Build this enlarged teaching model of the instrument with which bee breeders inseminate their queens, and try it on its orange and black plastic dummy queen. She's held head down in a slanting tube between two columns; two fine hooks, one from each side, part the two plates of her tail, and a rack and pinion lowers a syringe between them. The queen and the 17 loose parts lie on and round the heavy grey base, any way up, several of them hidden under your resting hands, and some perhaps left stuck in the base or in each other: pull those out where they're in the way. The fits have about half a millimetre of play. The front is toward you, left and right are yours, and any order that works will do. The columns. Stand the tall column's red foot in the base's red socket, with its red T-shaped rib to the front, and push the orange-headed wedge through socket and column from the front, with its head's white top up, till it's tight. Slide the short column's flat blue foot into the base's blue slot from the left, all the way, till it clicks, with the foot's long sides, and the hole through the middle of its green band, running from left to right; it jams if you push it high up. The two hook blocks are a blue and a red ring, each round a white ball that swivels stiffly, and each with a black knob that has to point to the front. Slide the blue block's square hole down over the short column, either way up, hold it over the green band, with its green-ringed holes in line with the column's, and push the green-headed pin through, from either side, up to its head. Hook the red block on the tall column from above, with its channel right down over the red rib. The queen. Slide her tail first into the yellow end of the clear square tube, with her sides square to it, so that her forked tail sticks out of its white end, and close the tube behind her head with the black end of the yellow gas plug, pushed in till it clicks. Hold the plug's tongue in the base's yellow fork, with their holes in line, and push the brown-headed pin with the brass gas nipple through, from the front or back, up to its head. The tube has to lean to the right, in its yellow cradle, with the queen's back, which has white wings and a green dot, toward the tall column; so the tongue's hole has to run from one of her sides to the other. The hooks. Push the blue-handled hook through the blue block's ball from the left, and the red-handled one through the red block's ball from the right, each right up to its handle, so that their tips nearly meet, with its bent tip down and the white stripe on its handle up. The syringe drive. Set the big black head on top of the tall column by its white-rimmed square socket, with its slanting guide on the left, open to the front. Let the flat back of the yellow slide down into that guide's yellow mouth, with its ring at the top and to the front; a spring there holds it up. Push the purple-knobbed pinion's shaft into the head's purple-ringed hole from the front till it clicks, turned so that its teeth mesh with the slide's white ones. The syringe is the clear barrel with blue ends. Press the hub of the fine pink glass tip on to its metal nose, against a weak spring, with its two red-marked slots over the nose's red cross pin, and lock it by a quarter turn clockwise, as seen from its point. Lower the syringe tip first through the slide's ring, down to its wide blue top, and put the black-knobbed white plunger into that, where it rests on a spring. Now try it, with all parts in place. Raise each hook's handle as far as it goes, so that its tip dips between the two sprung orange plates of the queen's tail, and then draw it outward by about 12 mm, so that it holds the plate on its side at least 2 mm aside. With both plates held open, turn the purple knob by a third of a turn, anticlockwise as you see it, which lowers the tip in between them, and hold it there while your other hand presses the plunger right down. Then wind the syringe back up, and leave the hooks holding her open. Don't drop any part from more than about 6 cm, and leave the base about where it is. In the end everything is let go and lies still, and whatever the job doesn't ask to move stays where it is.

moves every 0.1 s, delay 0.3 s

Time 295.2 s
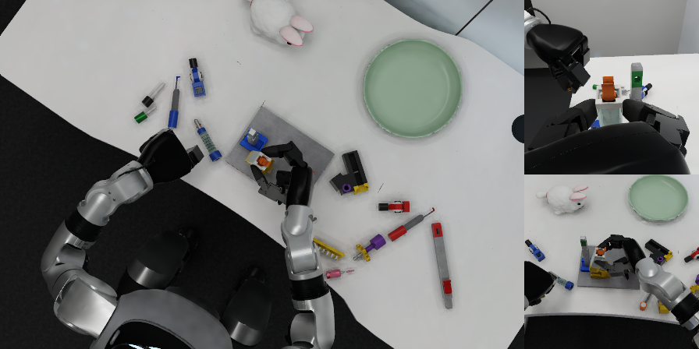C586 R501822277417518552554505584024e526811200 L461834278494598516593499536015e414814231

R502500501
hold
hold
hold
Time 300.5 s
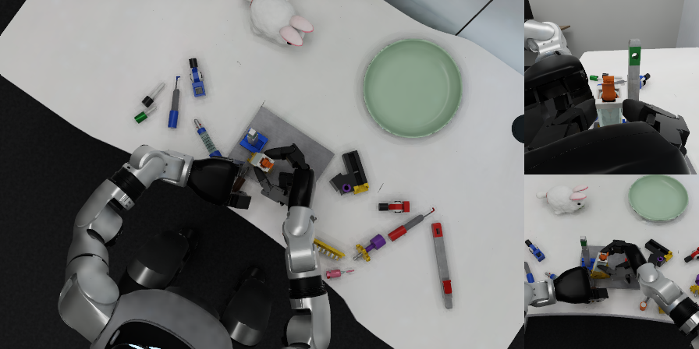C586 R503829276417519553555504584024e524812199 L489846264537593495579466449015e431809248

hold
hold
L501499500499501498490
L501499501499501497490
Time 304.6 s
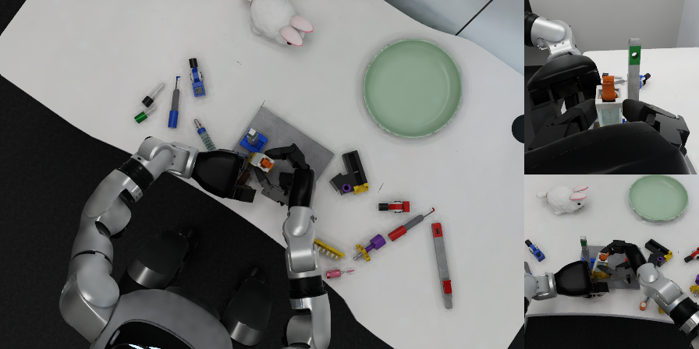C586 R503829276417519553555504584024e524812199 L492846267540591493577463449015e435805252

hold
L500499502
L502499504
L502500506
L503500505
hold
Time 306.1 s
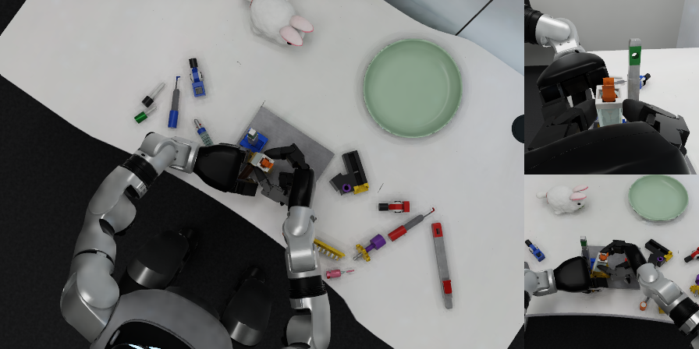C586 R503829276417519553555504584024e524812199 L493845270540591494578463449015e438803254

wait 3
L502501501
L503501502
L503501504
L502500503
L501500502
L501500502
hold
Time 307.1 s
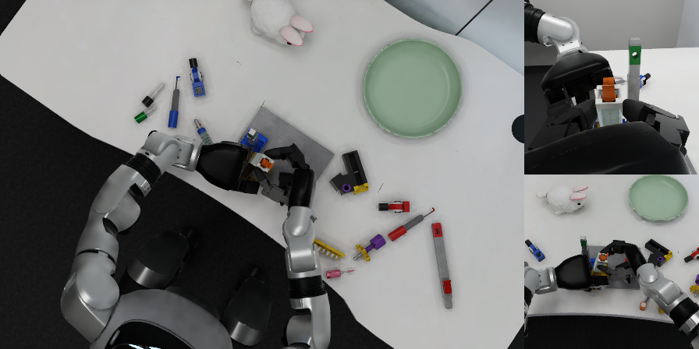C586 R503829276417519553555504584024e524812199 L494846271540592494578463449015e440802254

hold
hold
hold
hold
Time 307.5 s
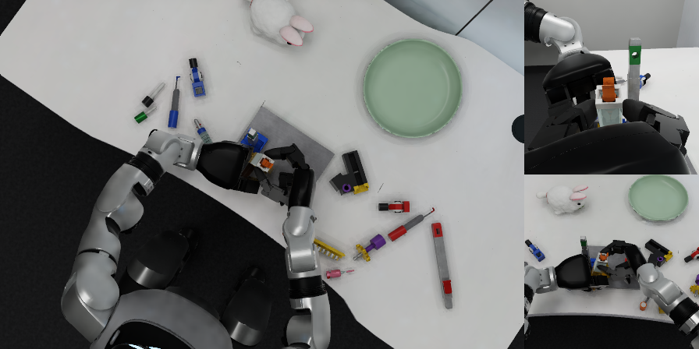C586 R503829276417519553555504584024e524812199 L494846271540592493578463449015e442802255

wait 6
R501502499 L501499503
R503503498 L502499504
R502505499 L502499503
R501507500 L501499503
R501507500 L501499503
R501505499 L501499503e502496502
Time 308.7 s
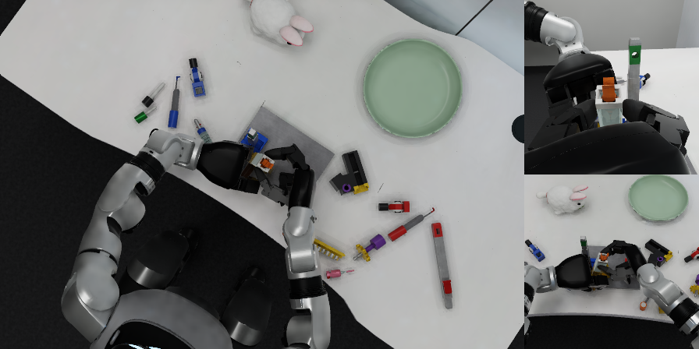C586 R503829276417518553555504584024e524812199 L494846271539592492577462449015e442801255

R501504499 L501499503e502496502
R501504499 L501499503
R501504499 L501499503
R501504499 L501499503
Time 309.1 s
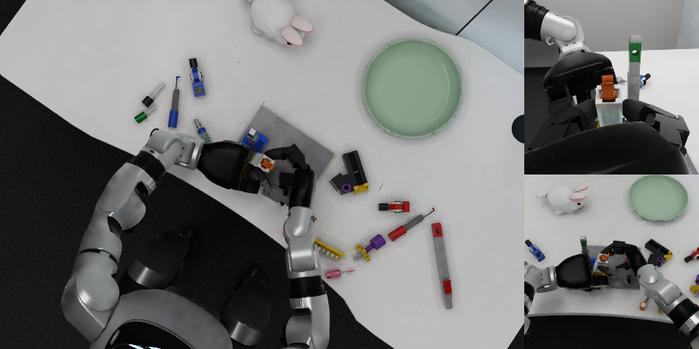C586 R503830276417518553554504584024e524813199 L494846271539592493577463448015e442801255

R501504499 L501499503
R501504499 L501499503
R501504499 L501499503
R501503499 L501499503
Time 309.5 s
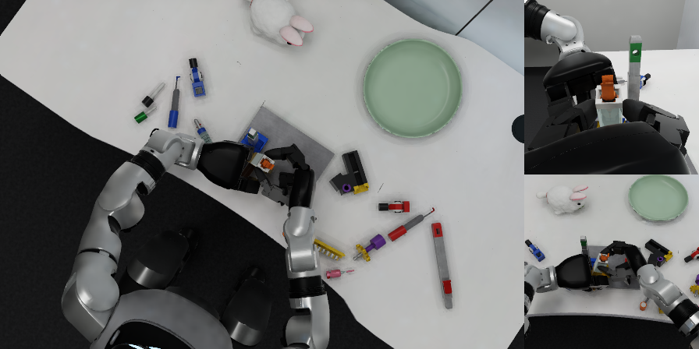C586 R503830276417518553554504584024e524813199 L494846271539592493577463448015e442801255

R501503499 L501499503
R501503499 L501499503
R501503499 L501498503
R501502500 L501499503
R501502500 L501499503
R501502500 L501499503
R501502500 L501499503
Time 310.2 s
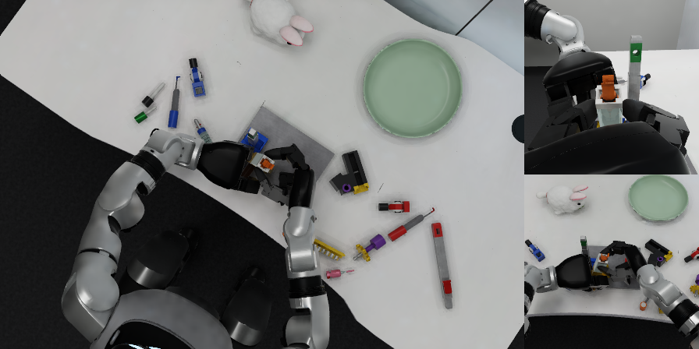C586 R503830276417518553554503584024e524813199 L494846271539592493577463448015e442801255

R501502499 L501499503
L501499503
L501499503
L501499503
L501499503
L501498503
R500501500499501500523 L501499502500500500518
R500500500500500500523 L500499501500500500518
R500500500500500500520 L500499501500499500514
R496495501502498502513 L501497500499500498509
R496495501502498502511 L501496500499499498507
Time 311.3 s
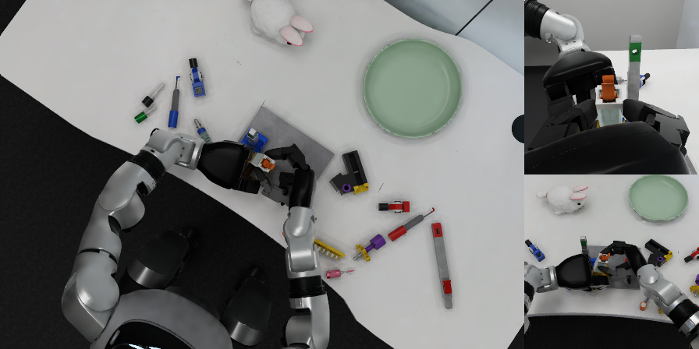C586 R504832276419521554556504582028e524813199 L494847271538592493578464448018e443801255

R496495501502498502510 L501497500499499498506
R496495501502498502509 L502496500499500497505
R496496501502498502508 L502496500499500497505
R496496501502498502508 L502497500499500498505
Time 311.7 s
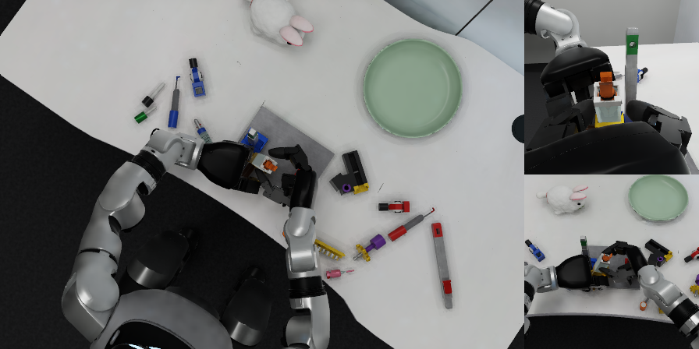C586 R504832276419521554556504583033e524813199 L494847271537593494578466448022e443801255

R496496501502499502508 L502496501500500498505
R496496501502499501508 L502497501500500499505
R496496501501499501508 L502497501500500499505
R496496501501499501507 L501497501500500499505
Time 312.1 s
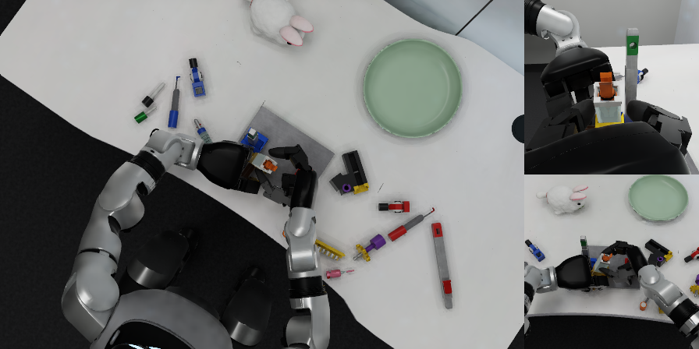C586 R504832276418520554556504583033e524813199 L494847271538592493578464449022e442801255

R496496501501499501507 L502497501500500499505
R496496500501498502507 L502497500
R496497500501498501507
R496498500501498501507
R497499500500499501507
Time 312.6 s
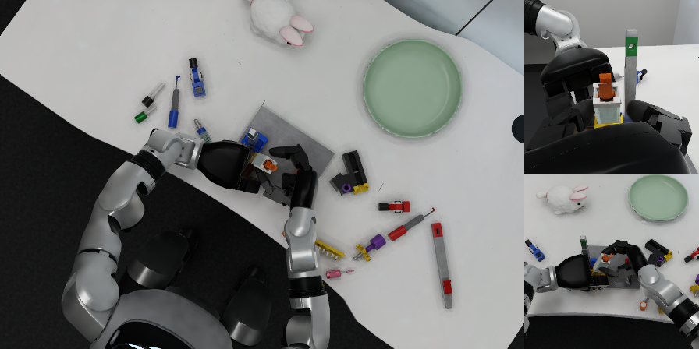C586 R504831276419520555556504583034e524813199 L494846271538592493578464449022e442801255

R497499500500499501507
R497499500500499501507
R497499500500499501507
R497500499500499501507
R498500499500499501507
R498500499500499501507
R497500500500499501507
R497500500500499500507
R497500500500499500507
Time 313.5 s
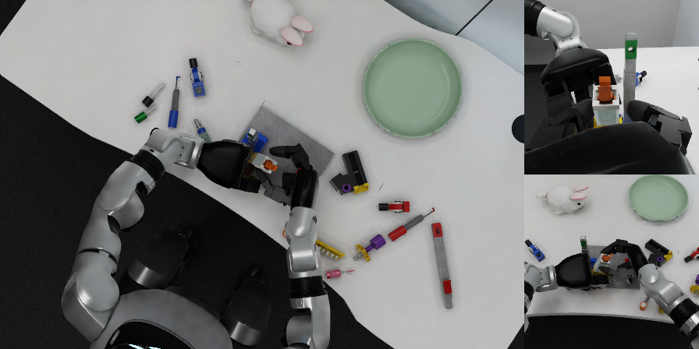C586 R505831277418519554556503583034e524812199 L494846271539592494578464449023e442800256

R504499496500500500507 L497493500
R511497492500500500507 L493485501
R516495488500500501507 L490478500
R522498486498501501507 L488476502
R526485488501502501507 L480478504503497504500
R533472491504503501506 L471482506505495508500
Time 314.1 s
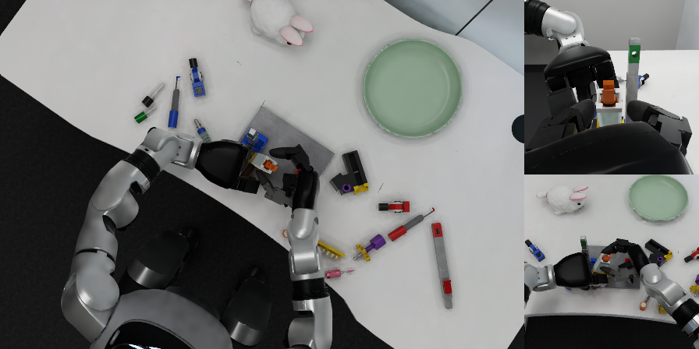C586 R506831274417520552554504584035e526812197 L494840272542591494577461449023e437800256

R537463486504502500506 L469488523513486510500
R539456481504502500505 L472495538520480512500
R527465488504502500505 L470499548523474513500
R513477497505502501505 L465498552524471513500
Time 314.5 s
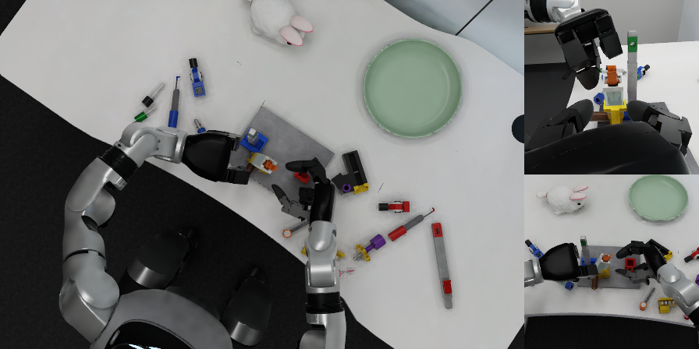C586 R515827268416521551553507584036e532810191 L487831277540591506582467452023e428799256

R506487503505502500505 L457495550522468513500
R508490504504503499505 L452491547521466513500
R508490504504503499505 L447488542518463512500
R508490504504503499505 L443487538516462511500
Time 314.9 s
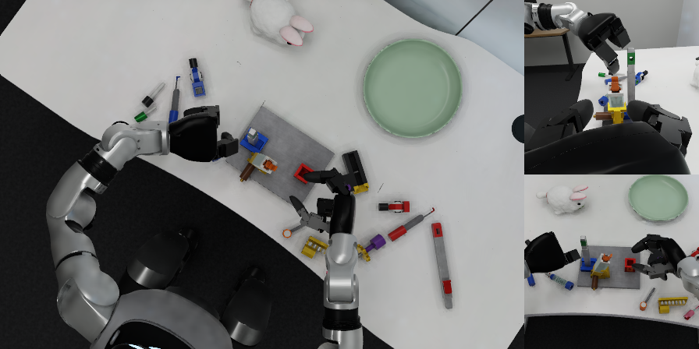C586 R521821264416520551553507585037e536807187 L478827294523588542596486476023e420798253

R507491504504502499505 L464513532510470508500
R505494503503502499505 L487538527506479506500
R503497501501501499505 L503553517502488507500
R502499500500501500505 L507554507501495510500
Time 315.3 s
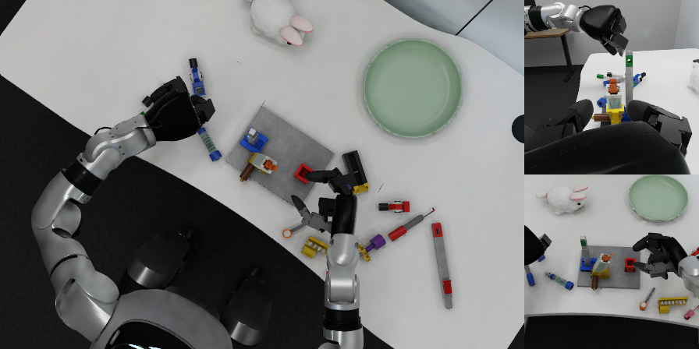C586 R522819264417519552554505584037e536807187 L465822308498579562599492514023e417801250

R500500500500500500505 L508546499501499511500
R500500500500500500505 L508540496500501512500
R499500500500500500505 L500528496500501511500
R499500500500500500505 L494518497500501509500
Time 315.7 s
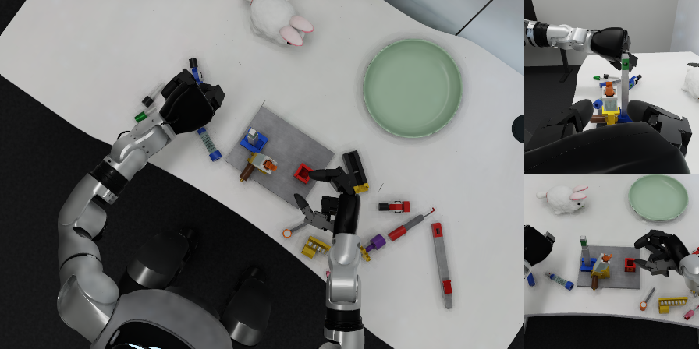C586 R523818265417519553555504584037e536806187 L472836312493578563597490523023e426806250

R499500500500500500505 L491513497499501508500e496498501
R500501500500500500505 L492512496499501508500e496498501
R500501500500500500505 L492512496498500507500
R500501500500500500505 L492511496498500507500
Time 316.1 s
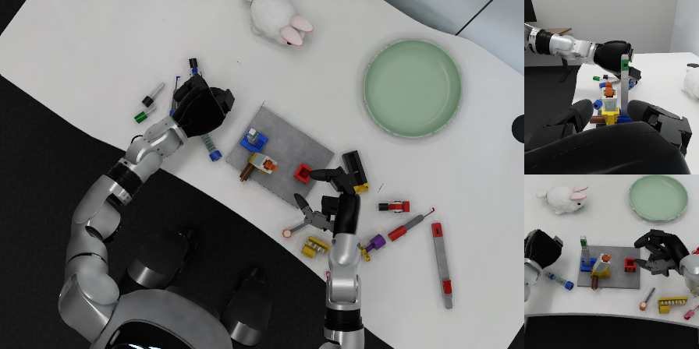C586 R522818265418519553555504584037e536806187 L474840312491576564597493522023e430807250

R500501500500500500505 L492509497499500506500
R500501500499500500505 L495507498499501504500
R500500500500500500505 L497504499
R500500500500500500505 L498502500
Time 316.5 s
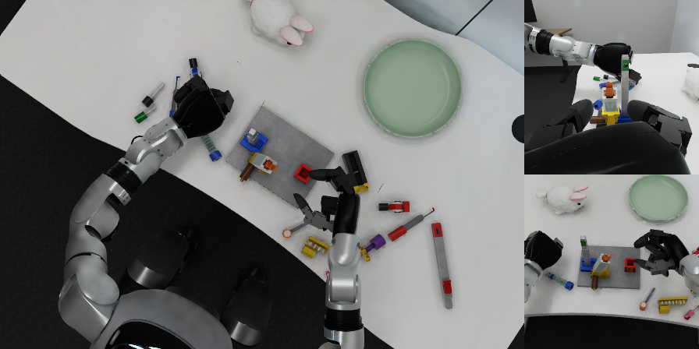C586 R522818265417518553555504584037e536806187 L473842311488577563597497522023e430807250

R500500500500500500505
R500500500500500500505
R500500500500500500505 L500500501500499500524
R500500500500500500505 L500501501500499500524
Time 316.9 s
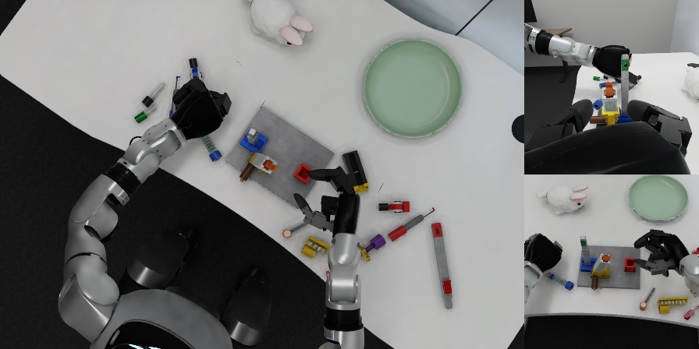C586 R522818265417519553555504584037e536806187 L472844311486577563598500522023e429807250

R500500500500500500505 L499504504500499500519
R500500500500500500505 L501506506500500499514
R500500500500500500505 L501505505500500499510
R500500500500500500505 L500506505500500500508
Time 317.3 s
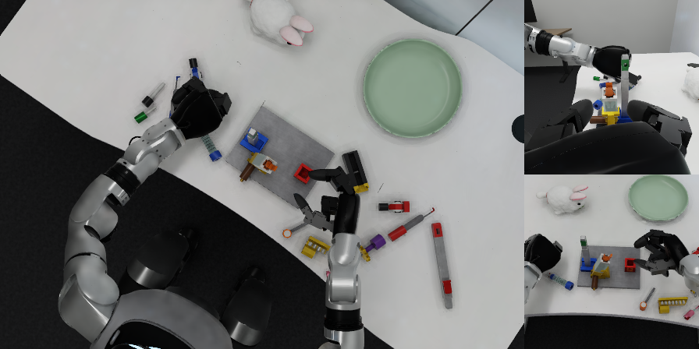C586 R522818265417519553555504584037e536806187 L471844311486577562597500523037e430806250

R500500500500500500505 L500505505501500500506
R500500500500500500505 L501505505501500500506
R500500500500500500505 L500506505500500500505
R500500500500500500505 L500506505500500500505
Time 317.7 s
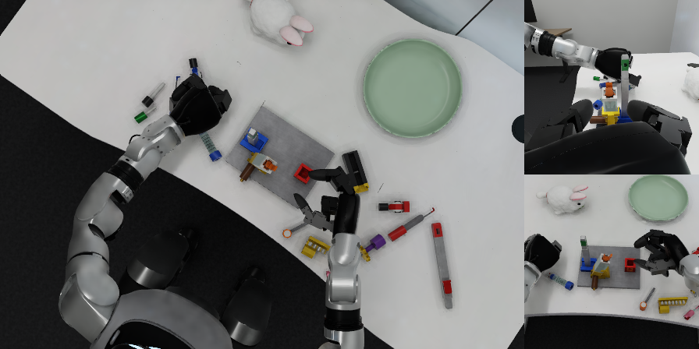C586 R522818265417519553555504584037e536806187 L471846313486577562597499523041e433806251

R500500500500500500505 L499507505500500501505
R500500500500500500505 L500505502500500501505
R500500500500500500505 L500503501500500501505
R500500500500500500505 L502500500501501500505
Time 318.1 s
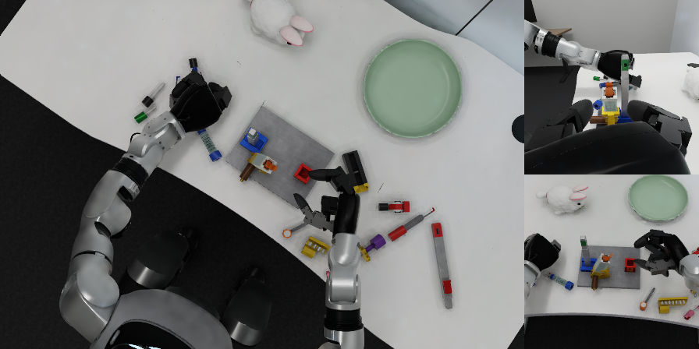C586 R522818265417519553555504584037e536806187 L471848315486577562597499523042e436805252

R500500500500500500505 L502500499501501500505
R500500500500500500505 L503500499500501500505
R500500500500500500505 L503500499500501500505
R500500500500500500505 L501500499500501500505
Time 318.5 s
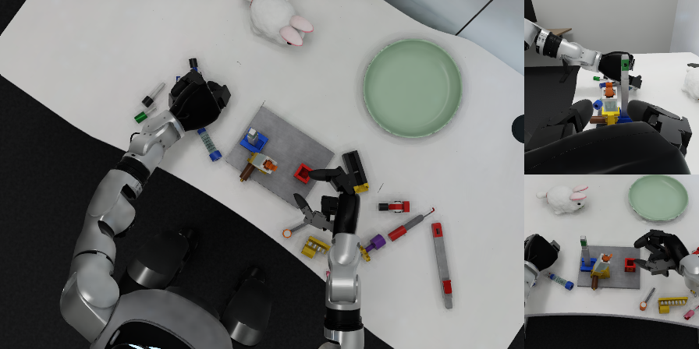C586 R522818265417519553555504584037e536806187 L470849315485577562597499523042e437805253

R500500500500500500505 L501500499500501500505
R500500500500500500505 L502500499500500500505
R500500500500500500505 L500500500500500500505
R500500500500500500505 L500500500500500500460
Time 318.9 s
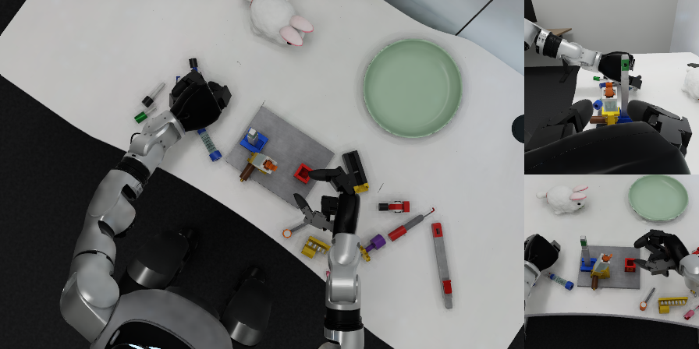C586 R522818265417519553555504584037e536806187 L471849315486577563597499523042e437805253

R500500500500500500505 L500500500500500500460
R500500500500500500505 L500500500500500500469
R500500500500500500505 L500501500500500500483
R500500500500500500505 L500501500500500500483
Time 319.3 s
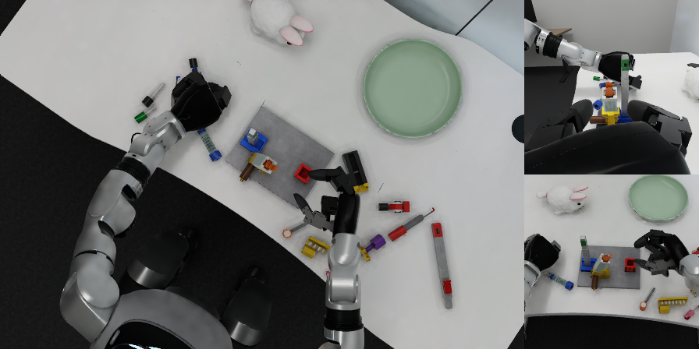C586 R522818265417519553555504584037e536806187 L471849315486577563597499523021e437805253

R500500500500500500505 L500501500500500500483
R500500500500500500505
R500500500500500500505
R500500500500500500505
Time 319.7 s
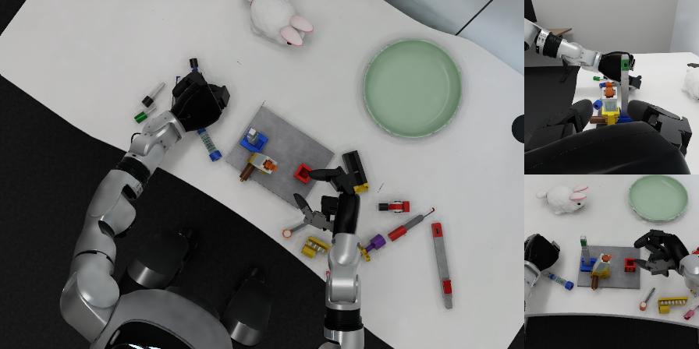C586 R522818265417519553555504584037e536806187 L471849315486577563597499522021e437805253

R500500500500500500505
R490496500500496512496 L500492499
R480491500501492524500 L500483499
R476487499501489534500 L497476496492500491490
R478486498502489536500 L493473496484498481490
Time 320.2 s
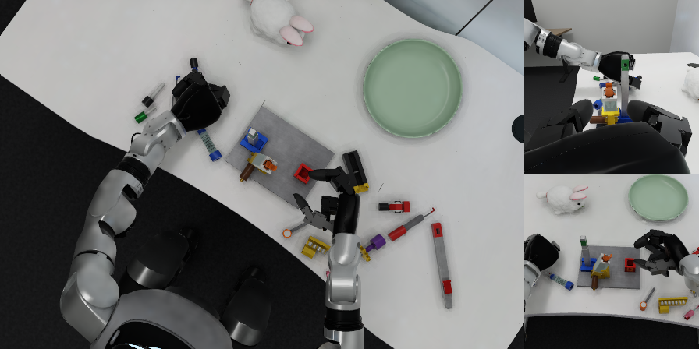C586 R522818265417517553554505584037e535807188 L470849315485577563597500523021e436804253

R482485497503490536500 L493465489479500472490
R485483496504490536500 L498457484477503466490
R489480495505491535500 L512445475481509462490
R491479495506491535500 L522438470485512459490
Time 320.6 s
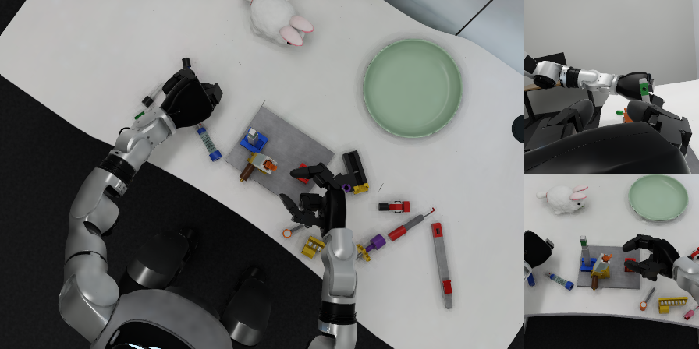C586 R513814265411479541536522590037e532810190 L467842313495587550596491526021e428803252

R495480494507492534500 L528437463489512458490
R498481494507493532500 L529437461490511458490
R502482493508494530500 L525437458489510459490e490512483
R504483492509495530500 L521438456487510460490e492513482
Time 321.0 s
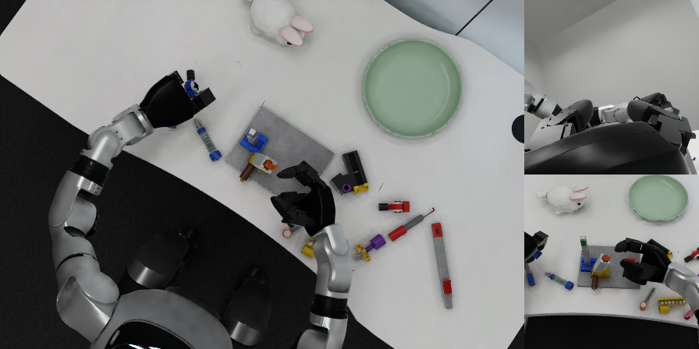C586 R509807263424442529516527595037e528813192 L472825303538588528587456522021e420803249

R506485491510495530500 L514440454484509461490
R508486491510496530500 L509441454481509462490
R506491494507498520500 L502443454478510465490
R503496496503499510500 L498446453476511468490
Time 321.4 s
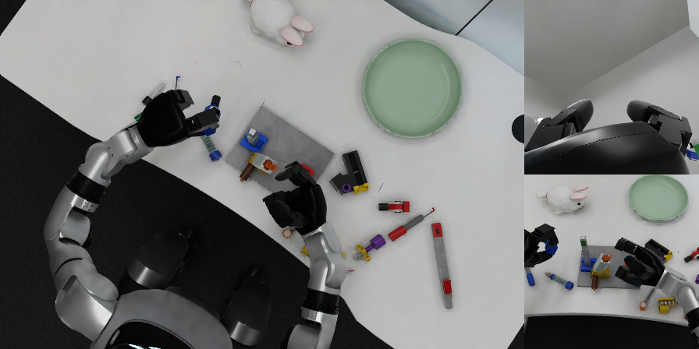C586 R511801261448417518502520598037e523815194 L481807287576565508562425524021e417808243

R500498498501499503500 L495451453473513471490
R498499499 L493456454471514473490
R498499499 L495467466470513475490
R498499499 L497476477469512476490
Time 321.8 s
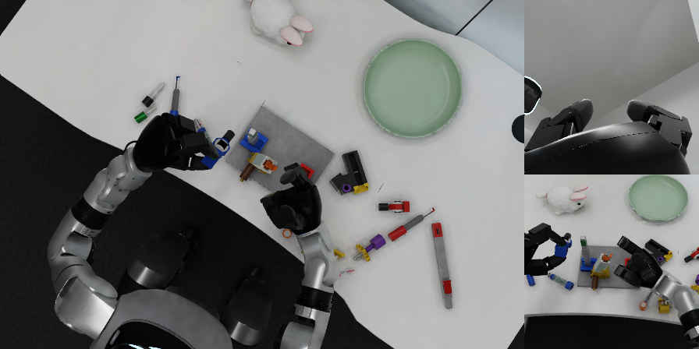C586 R513799260462409512498514599037e521817194 L482790271594530484534416543021e417814234

R498499499 L517499497470513476490
R498500499 L536518510470514475490
R498500499 L556528502475517480490
L566529486481521485490
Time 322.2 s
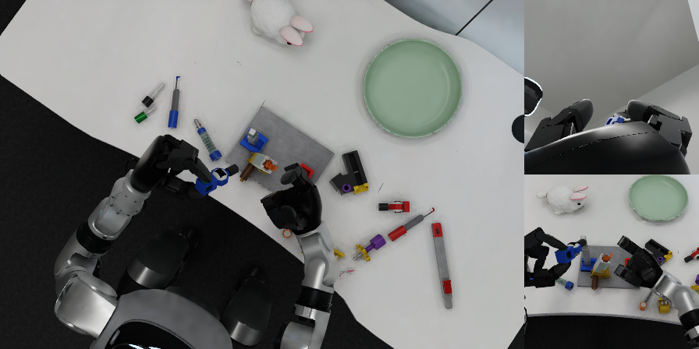C586 R513799260463408512498514599037e521817194 L482781263594490466517428568021e423818228

L545518483490515492490
L521510489496507497490
L503503494
L500500496
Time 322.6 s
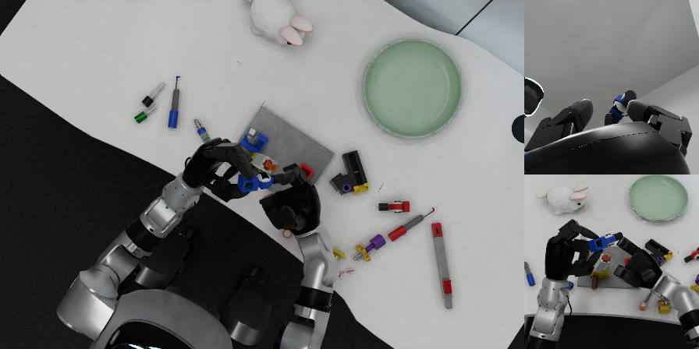C586 R512799259463408511497513599037e521817194 L502789263580461455519444581021e437820228

L500499496
L500499496
L500499497
L499499498
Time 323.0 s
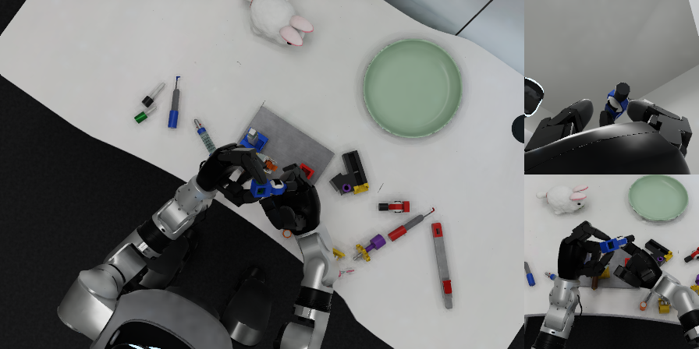C586 R512799259463408511497514599037e521817194 L503790263580461454519444581021e440820228

L499499499
hold
hold
hold
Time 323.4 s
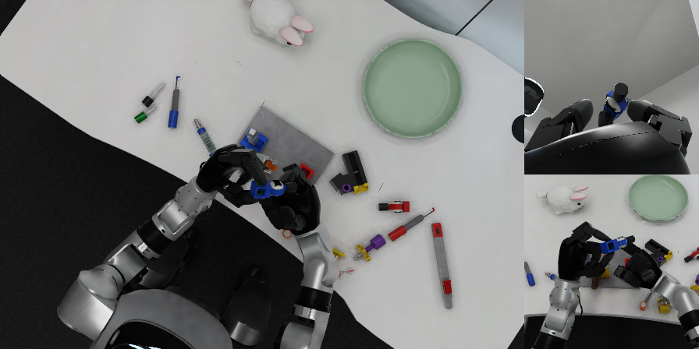C586 R512799259463408511497514599037e521817194 L503790262580461454519444581021e440820228

hold
R500500503500495500500
R500499506500490500500
R499495506500492500500
R497493503499497500500
R495489501
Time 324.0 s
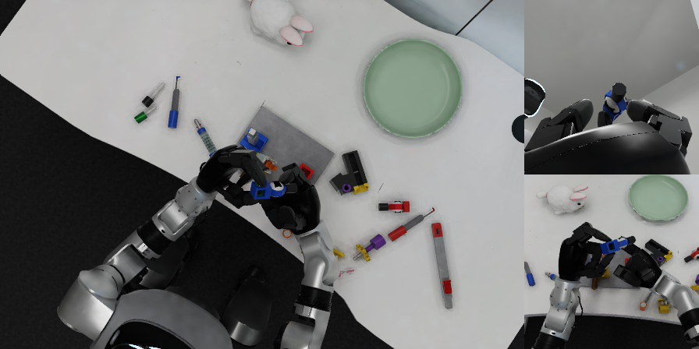C586 R512798260462408508492512599037e521816195 L503790262580461454519444581021e440820228

R495484501
R495483502
R495484502
R497489501
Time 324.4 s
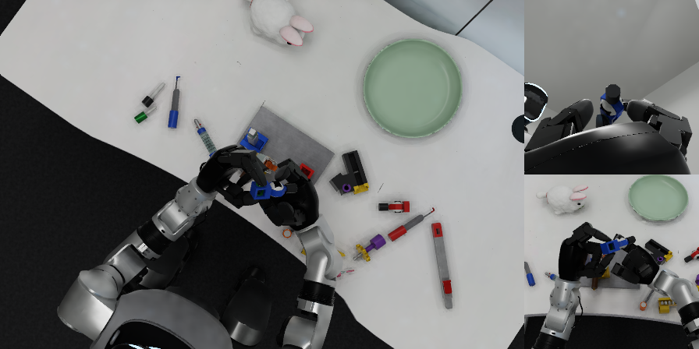C586 R510795261462408508489514598037e522815197 L503790262580461454519444581021e440820228

R500494500
R501498500
R502499500
R502499501
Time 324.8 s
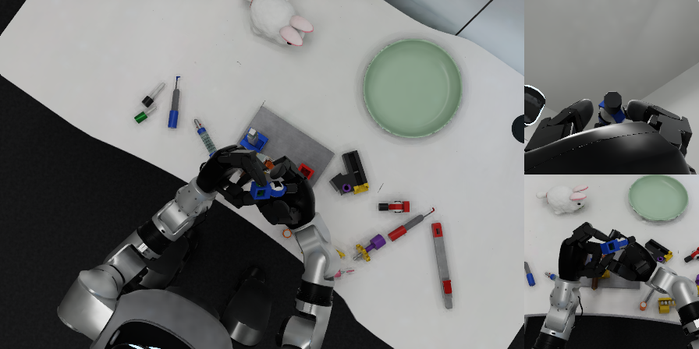C586 R509791261462408508488513598037e522815197 L503790262580461454519444581021e440820228

R502499501
hold
R501499501500500500464
R500499500500500500464
R500499500500500500477
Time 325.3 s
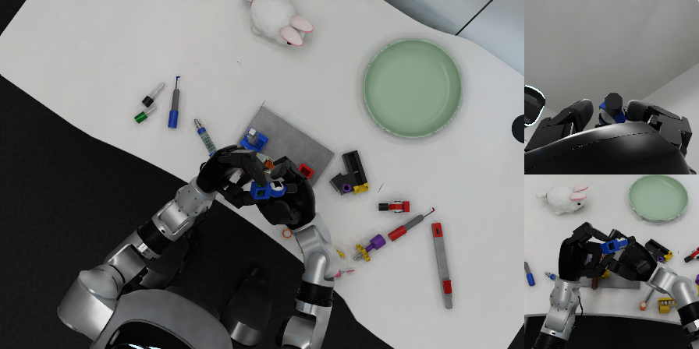C586 R509791261462408508489513598037e522815197 L503790262580461454519444581021e440820228

R500499500500500500477
R500499500500500500477
hold
hold
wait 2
